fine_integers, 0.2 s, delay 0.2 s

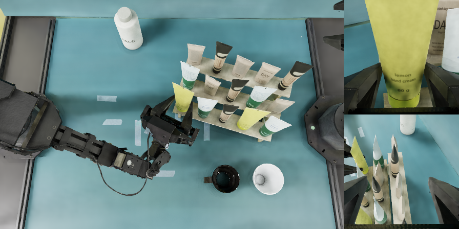R 90 -254 404, 33 80 -51, 92 -39 0, 62. L 52 -7 110, 89 -43 -14, -43 -90 0, 42. Camera -173 -2 778, 27 3 -96, 2 -100 -3
8987,-25429,40356,-19429,-12870,-11111,6240,5153,-697,11003,21206,-4867,18425,4199

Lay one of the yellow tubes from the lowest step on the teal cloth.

8996,-25432,40351,-19426,-12880,-11108,6240,4879,-521,11477,21142,-4950,18432,2988
